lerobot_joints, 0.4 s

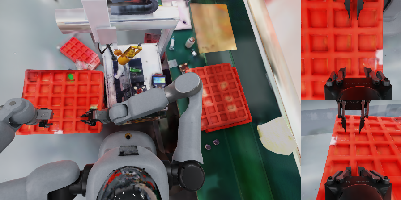R joints -158 -84 91 112 88 -13 16, 243 268 170, 0 77 -64, 100 0 0, 18. L joints 41 24 16 -129 -18 23 62, 241 409 193, 0 0 -100, -100 0 0, 48. Camera 156 4 1161, 19 -14 -97, -2 -99 13
{"right_j1.pos": -158.1, "right_j2.pos": -84.0, "right_j3.pos": 91.2, "right_j4.pos": 111.9, "right_j5.pos": 88.0, "right_j6.pos": -13.4, "right_j7.pos": 16.0, "right_grip.pos": 18, "left_j1.pos": 40.8, "left_j2.pos": 24.0, "left_j3.pos": 16.2, "left_j4.pos": -128.7, "left_j5.pos": -17.5, "left_j6.pos": 23.0, "left_j7.pos": 62.5, "left_grip.pos": 48}

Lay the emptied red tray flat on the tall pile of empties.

{"right_j1.pos": -158.1, "right_j2.pos": -84.0, "right_j3.pos": 91.2, "right_j4.pos": 111.9, "right_j5.pos": 88.0, "right_j6.pos": -13.3, "right_j7.pos": 16.0, "right_grip.pos": 0, "left_j1.pos": 42.3, "left_j2.pos": 22.1, "left_j3.pos": 18.2, "left_j4.pos": -128.0, "left_j5.pos": -15.9, "left_j6.pos": 23.8, "left_j7.pos": 60.0, "left_grip.pos": 47}
